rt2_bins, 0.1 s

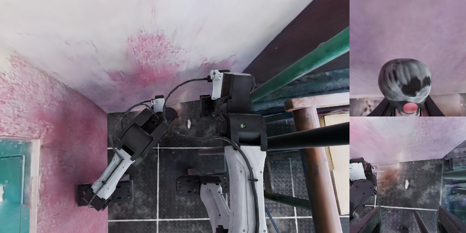R 292 -213 562, 45 1 -89, 0 -100 0, 53. L 379 -29 194, 78 6 -63, 7 -100 -2, 26. Camera 160 -66 1132, 16 -5 -99, -8 -100 3

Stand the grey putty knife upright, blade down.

0 128 128 128 128 128 128 118 128 128 128 127 128 129 255
